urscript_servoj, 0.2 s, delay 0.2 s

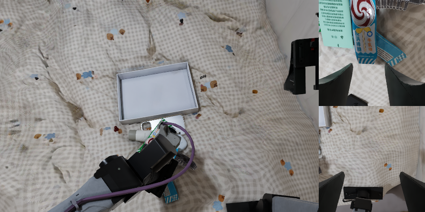R joints -11 85 112 -88 -5 -10, 273 -303 340, 49 -1 -87, 1 -100 1, 87. L joints -55 72 46 -42 4 -21, 120 45 101, 16 -34 -93, -59 -79 18, 50. Camera 67 27 810, 36 -2 -93, -9 -100 -2
servoj([-0.1942, 1.4864, 1.9535, -1.5357, -0.0919, -0.1801]) # right
rq_move(0) # right
servoj([-0.9603, 1.2645, 0.7992, -0.7284, 0.0616, -0.3674]) # left
rq_move(107) # left

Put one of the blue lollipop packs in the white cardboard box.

servoj([-0.9581, 1.2630, 0.7878, -0.7091, 0.0691, -0.3578]) # left
